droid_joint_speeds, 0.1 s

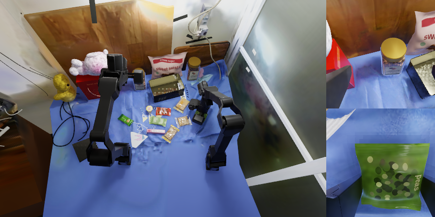R joints 10 103 59 -49 0 -56, 283 -185 14, -4 -1 -100, 91 -41 -3, 55. L joints 0 70 75 -45 -1 0, 351 229 298, 77 1 -64, 0 -100 -2, 86. Camera -192 17 963, 47 3 -88, 6 -100 0

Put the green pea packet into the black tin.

[0.00, -0.18, 0.24, -0.39, -0.01, 0.01, 0.38, 0.00, 0.00, 0.00, 0.00, 0.00, 0.00, 0.00]
